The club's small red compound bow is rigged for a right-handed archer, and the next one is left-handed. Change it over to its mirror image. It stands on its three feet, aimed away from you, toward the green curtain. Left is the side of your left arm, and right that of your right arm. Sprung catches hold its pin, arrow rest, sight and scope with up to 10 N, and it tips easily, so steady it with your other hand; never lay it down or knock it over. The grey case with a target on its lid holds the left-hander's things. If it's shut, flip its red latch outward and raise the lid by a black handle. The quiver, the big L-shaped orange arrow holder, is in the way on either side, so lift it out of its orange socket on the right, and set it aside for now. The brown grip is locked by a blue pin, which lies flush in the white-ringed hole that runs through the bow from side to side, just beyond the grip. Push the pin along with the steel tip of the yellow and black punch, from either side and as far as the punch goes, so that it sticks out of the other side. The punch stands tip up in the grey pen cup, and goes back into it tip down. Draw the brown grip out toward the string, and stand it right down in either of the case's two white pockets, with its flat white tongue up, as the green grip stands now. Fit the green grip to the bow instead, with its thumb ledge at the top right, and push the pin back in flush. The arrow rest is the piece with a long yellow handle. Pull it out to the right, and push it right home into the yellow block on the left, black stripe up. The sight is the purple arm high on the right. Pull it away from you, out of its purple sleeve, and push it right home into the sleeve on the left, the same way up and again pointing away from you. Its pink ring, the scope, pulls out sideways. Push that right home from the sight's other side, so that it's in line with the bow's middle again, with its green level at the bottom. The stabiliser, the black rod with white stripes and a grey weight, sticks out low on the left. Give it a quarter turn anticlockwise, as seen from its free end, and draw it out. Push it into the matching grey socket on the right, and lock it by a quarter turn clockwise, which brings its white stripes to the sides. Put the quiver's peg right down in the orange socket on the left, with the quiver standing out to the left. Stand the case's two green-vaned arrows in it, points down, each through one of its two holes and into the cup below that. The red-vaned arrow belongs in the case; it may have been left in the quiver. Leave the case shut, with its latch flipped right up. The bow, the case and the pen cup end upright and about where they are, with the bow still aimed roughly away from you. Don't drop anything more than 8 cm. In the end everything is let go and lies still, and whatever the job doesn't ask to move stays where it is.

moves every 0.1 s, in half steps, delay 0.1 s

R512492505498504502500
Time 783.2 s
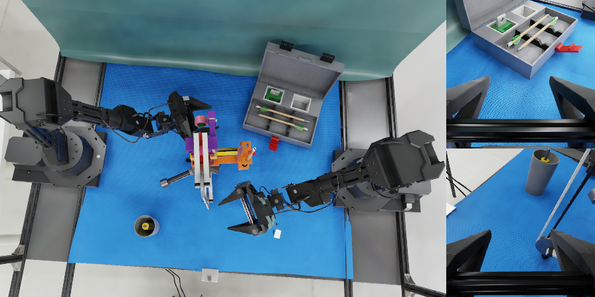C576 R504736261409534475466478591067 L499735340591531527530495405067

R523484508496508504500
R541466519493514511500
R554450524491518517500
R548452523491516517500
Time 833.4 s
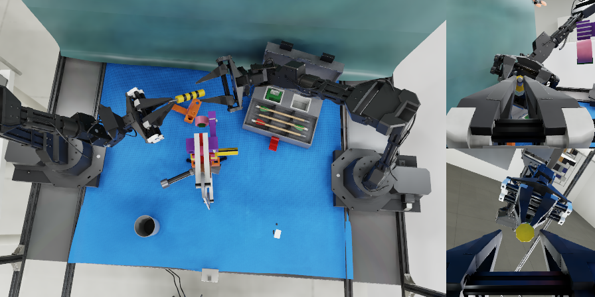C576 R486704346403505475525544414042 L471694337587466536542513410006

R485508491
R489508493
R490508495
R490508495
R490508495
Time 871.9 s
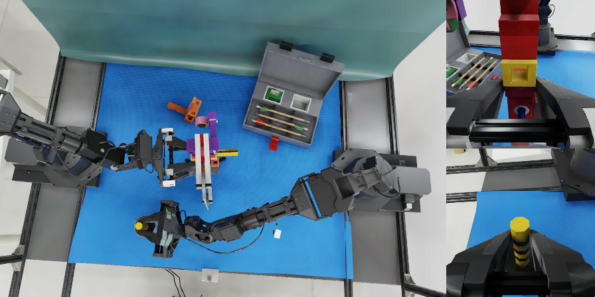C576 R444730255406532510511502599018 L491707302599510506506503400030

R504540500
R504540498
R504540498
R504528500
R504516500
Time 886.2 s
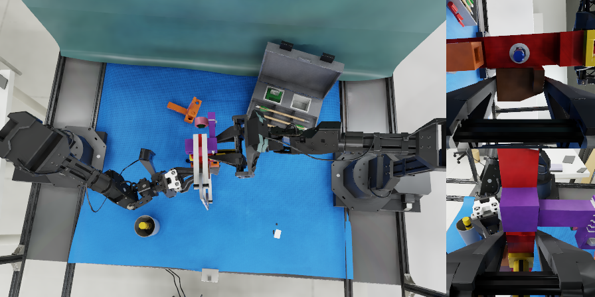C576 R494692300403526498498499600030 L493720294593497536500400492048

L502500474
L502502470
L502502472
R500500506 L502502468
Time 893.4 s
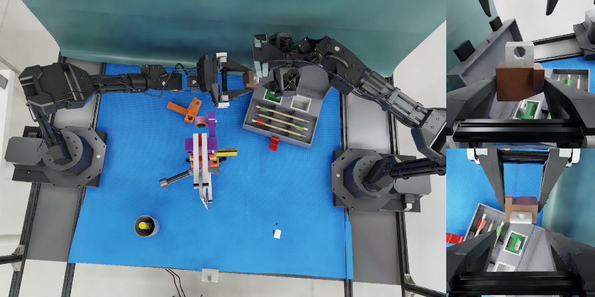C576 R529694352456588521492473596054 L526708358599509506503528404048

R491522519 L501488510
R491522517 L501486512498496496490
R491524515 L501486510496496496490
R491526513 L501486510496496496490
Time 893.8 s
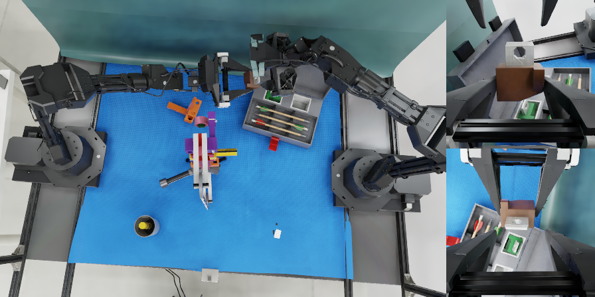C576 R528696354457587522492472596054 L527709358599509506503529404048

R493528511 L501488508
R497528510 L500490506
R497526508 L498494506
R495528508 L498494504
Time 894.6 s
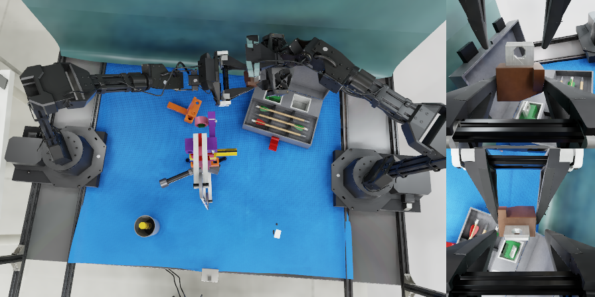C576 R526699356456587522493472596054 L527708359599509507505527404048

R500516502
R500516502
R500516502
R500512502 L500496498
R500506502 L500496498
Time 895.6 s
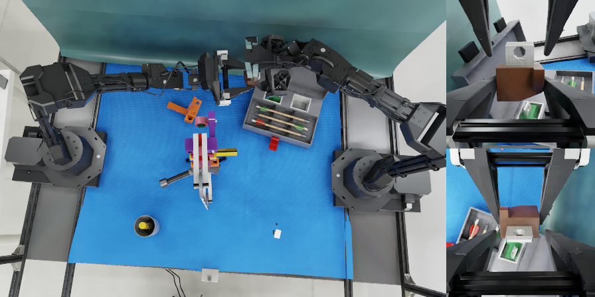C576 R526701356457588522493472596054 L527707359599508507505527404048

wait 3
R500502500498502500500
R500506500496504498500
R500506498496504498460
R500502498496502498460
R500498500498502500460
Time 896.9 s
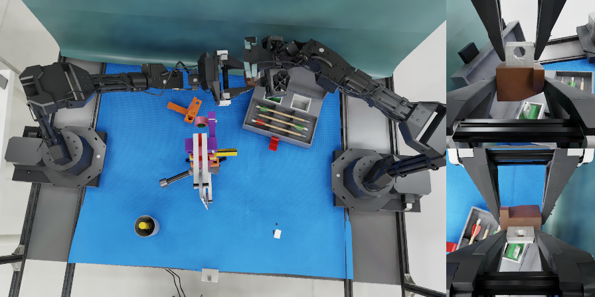C576 R526702356458588521494474596030 L527707359599508507505527404048

R498496502
hold
hold
hold
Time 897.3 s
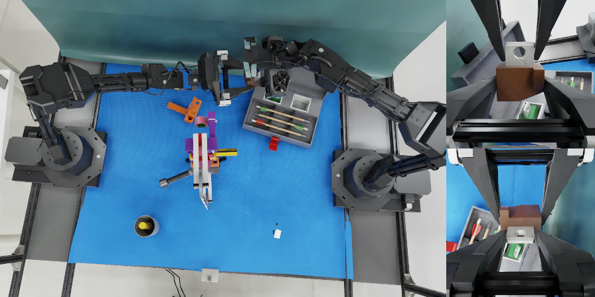C576 R526702356459589521494474596030 L527707359599508507505527404048

L500500500500500500519
L500502500500500500519
L500502500500500500517
hold
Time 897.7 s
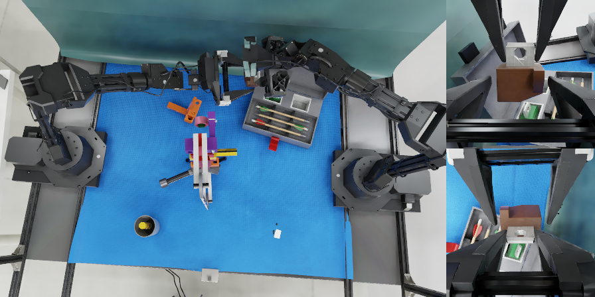C576 R526703356459589521496475597030 L527707359599508507505527404064

hold
hold
hold
L498500502
L496502500
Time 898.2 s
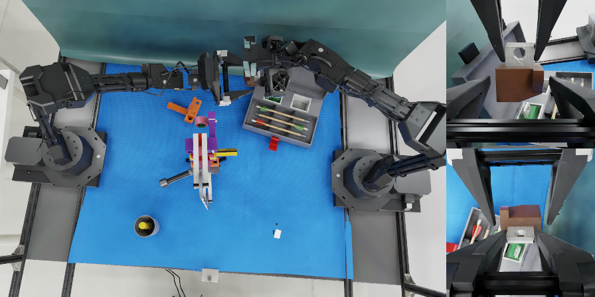C576 R526702356459589521495475597030 L527707359599508507505527404066

L494502498
L490500499
R512500497500494498490 L488502501
R526500496502488496490 L486504501
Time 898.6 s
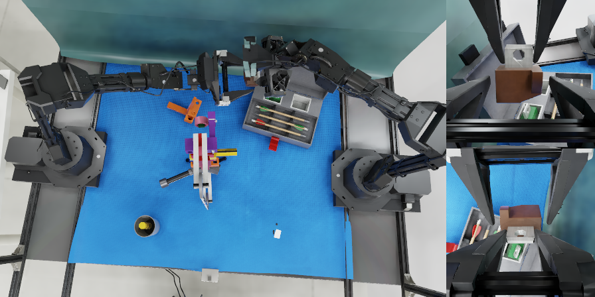C576 R526702356459589521494474596030 L526706359599507507505527404066

R538514495503480490490 L486506501
R548528495503472484490 L486506501
R554544494503468480490 L486506501
R556548494503466480490 L486508501
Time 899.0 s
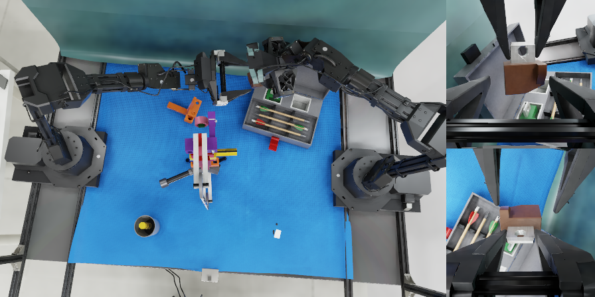C576 R530704355461590518477472593030 L525706359599507507505527404066

R560554496501466480490 L486508501
R562556495501466480490 L486506501
R566558497499468480490 L486506501
R570558495499466480490 L486508503
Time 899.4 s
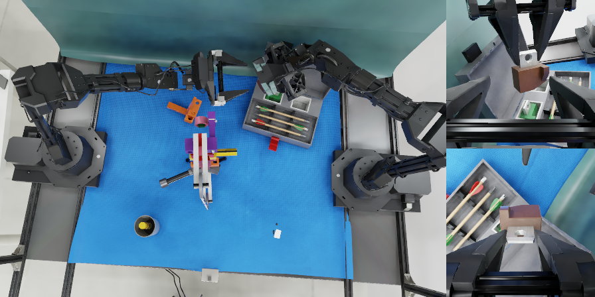C576 R539713355468594512453473584030 L523706359600507507505527404066

R570558493499466480490 L486508501
R572556491499466480490 L486510501
R569552489499464482490 L486506501
R569550487499464482490 L486510501
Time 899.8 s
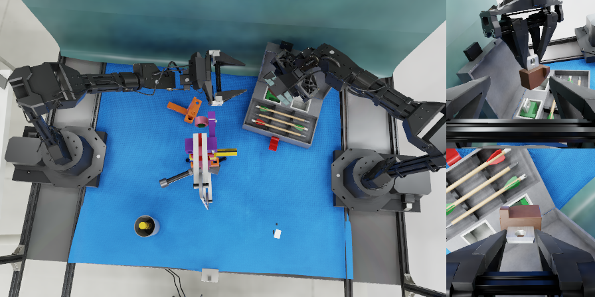C576 R549721355476597507432478570030 L521705359600507507505527404066

R567550489499464480490 L486510499
R569550489498464478490 L486510499
R570548495496466478490 L486508499
R568546497497470480490 L488508501
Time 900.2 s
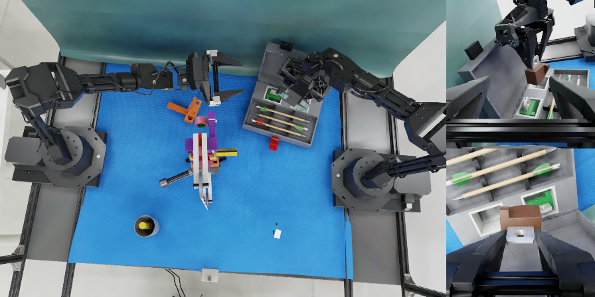C576 R559728355484599505415484551030 L520705358600507507505527404066

R556538496497478484490 L490510503
R548538495495484486490 L490510501
R542536495495486486490 L490510501
R538536495493488488490 L492510503
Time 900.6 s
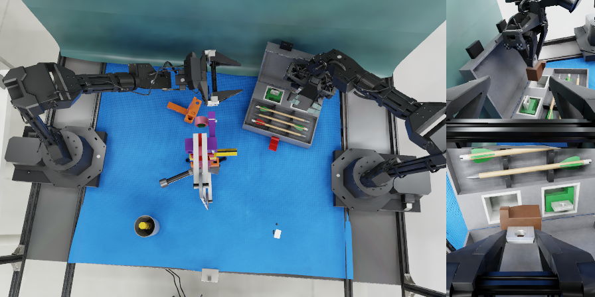C576 R566732357490599504408489538030 L519705358600507507505527404066

R536534493493490488490 L492510503
R532532494493492490490 L494510500
R529530492495492490490 L494512502
R525526490493496490490 L494512500
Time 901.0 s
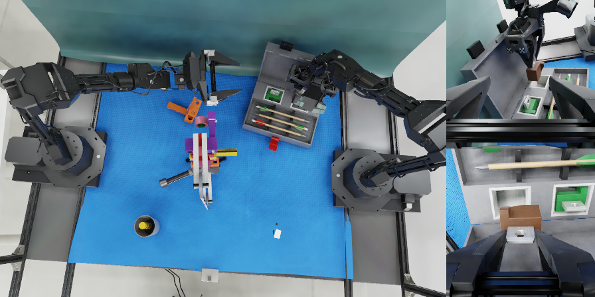C576 R569735358493600504405492532030 L518705358600507507505528404066

R521526488493498492490 L494512500
R519530489493500492490 L494508500
R519532487494500494490 L494506500
R519526487494500494490 L496502500
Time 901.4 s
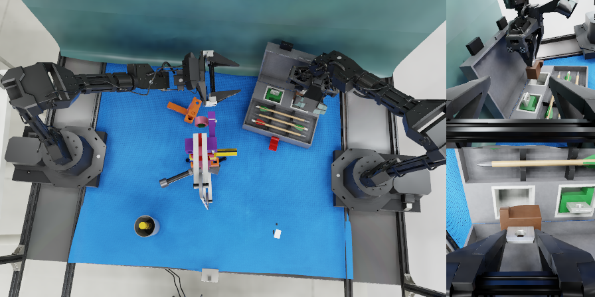C576 R570737358494600504405493530030 L517706358599508507505527404066

R517522487494500494490
R517520487494502494490
R517520485494500494490
R517518485494500494490
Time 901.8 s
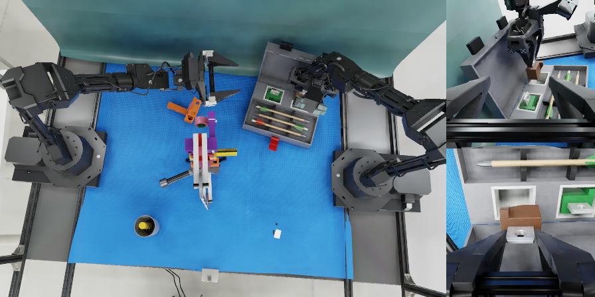C576 R570737358494600505405493530030 L517706359599508507505527404066

R517518487491500493490
R511512491494502494490
R508508493
R504504496
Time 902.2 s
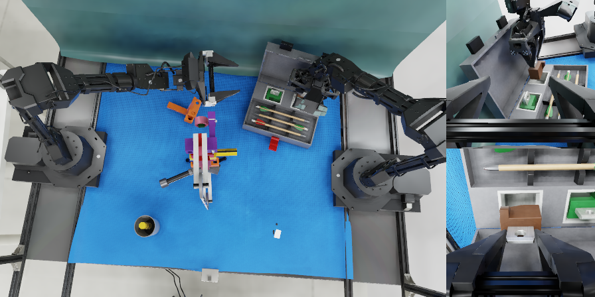C576 R572739357496600502405496530030 L517706359599508507505527404066

hold
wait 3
R502504498500500502490
R504508496
R504512496
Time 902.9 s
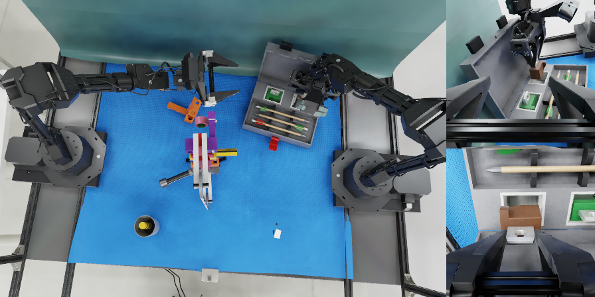C576 R572740356497600501405497531030 L517706359599508507505527404066

R500512498
R498512500
R496512502
R492510503
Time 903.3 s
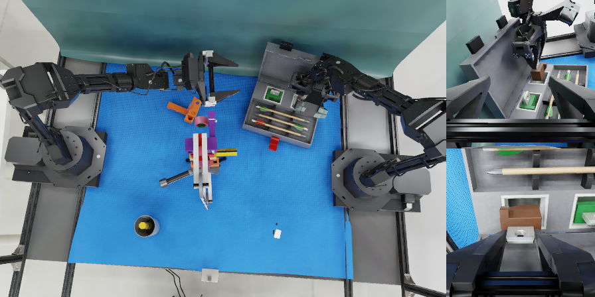C576 R573742356496600501405496531030 L517706359599508507505527404066

R488510505
R490506503
R490500503
R490496503
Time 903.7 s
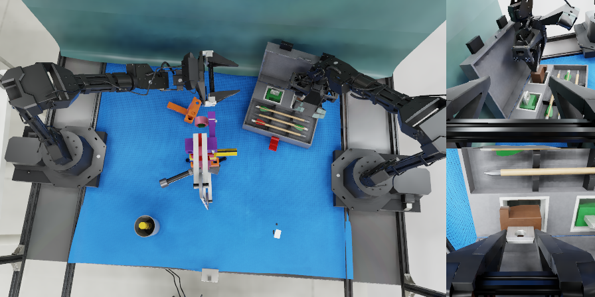C576 R573744356497600500405497531030 L517706359599508507505527404066

R490496503
R490496503
R490494503
R490494503
R492496503
R494498502
R496498500
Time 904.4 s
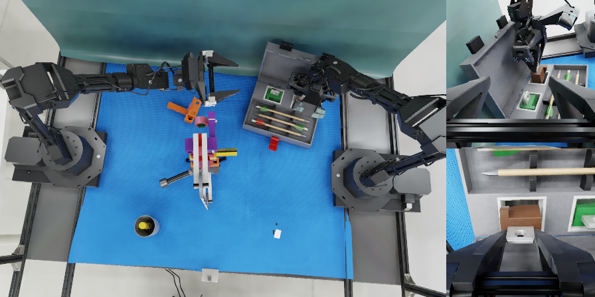C576 R572744357496600501405496531030 L517706359599508507505527404066

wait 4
R500502502
R500504502500498500490
R502508500
R504514498
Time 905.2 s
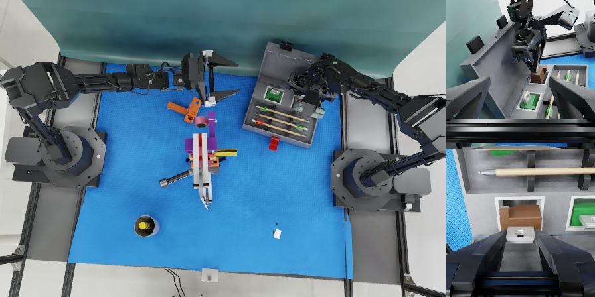C576 R571744357496600501405496530030 L517706359599508507505527404066

R508518497
R508522495
R500500500
R500500500500500500490
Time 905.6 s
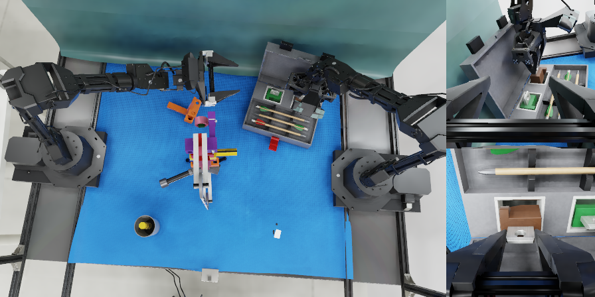C576 R571745357496600502405496530030 L517706359599508507505527404066

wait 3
R500498500
R500494500498500500490
R500492498
R498490498
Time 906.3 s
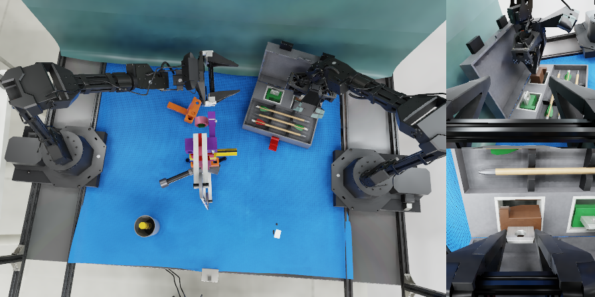C576 R571745357496600501405496530030 L517706359599508507505527404066

R498492498
R498494500
R498494500
R498494500
R498494500
R498494500
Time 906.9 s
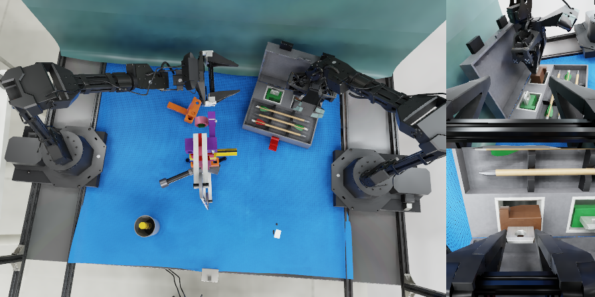C576 R571745357496600500405496530030 L517706359599508507505527404066

R498494500
hold
hold
hold
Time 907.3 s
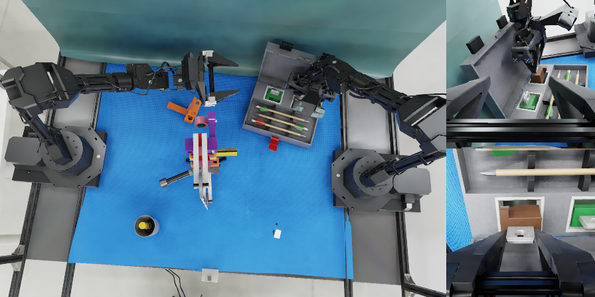C576 R571744357496600500405496530030 L517706359599508507505527404066

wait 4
R500502500
R502506498
R504512498
R504516498
R506520496
R508524495
R508524493
R510526493
